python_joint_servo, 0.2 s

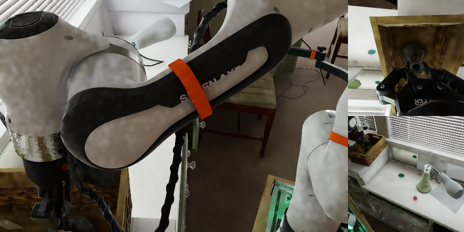R joints 15 -10 20 -124 2 120 11, 431 300 303, 9 4 -100, -38 92 0, 42. Camera 117 539 785, 31 -72 -62, -92 -39 0
arm.servo_j([0.261, -0.170, 0.344, -2.163, 0.029, 2.097, 0.197])
arm.gripper.move(0.042)

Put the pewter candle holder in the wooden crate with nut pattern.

arm.servo_j([0.263, -0.144, 0.353, -2.163, 0.017, 2.129, 0.220])
arm.gripper.move(0.002)
